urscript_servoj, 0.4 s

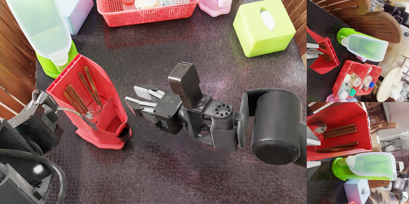R joints -6 -31 32 -121 -43 33 -17, 461 -36 217, 77 50 -39, 49 -86 -14, 27. L joints -40 60 -39 -135 121 21 66, 455 132 375, 71 -28 -64, -6 -93 35, 9. Camera 179 69 888, 35 -18 -92, -46 -89 0
servoj([-0.1028, -0.5397, 0.5523, -2.1078, -0.7472, 0.5762, -0.2907]) # right
rq_move(190) # right
servoj([-0.6895, 1.0448, -0.6826, -2.3502, 2.1158, 0.3638, 1.1565]) # left
rq_move(232) # left

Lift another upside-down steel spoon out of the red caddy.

servoj([-0.1917, -0.4052, 0.6864, -2.0852, -0.6134, 0.7538, -0.4524]) # right
rq_move(191) # right
servoj([-0.6931, 1.1092, -0.7205, -2.4161, 1.9762, 0.4891, 1.1042]) # left
rq_move(255) # left
